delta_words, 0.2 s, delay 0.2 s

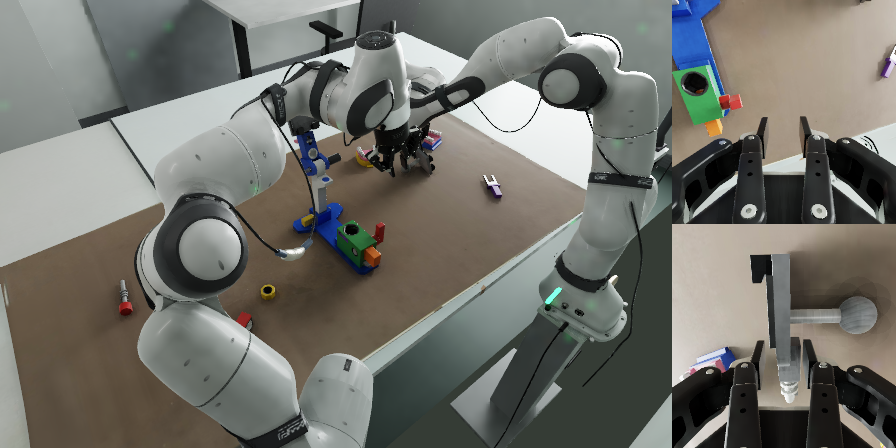R 271 804 1170, 35 92 17, -84 39 -38, 34. L 148 595 789, 23 95 21, 86 -30 42, 33. Camera 868, 0 70 71, 100 0 0

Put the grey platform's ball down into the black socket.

R up 1 tipaway 0 close 34 L right 0 open 1
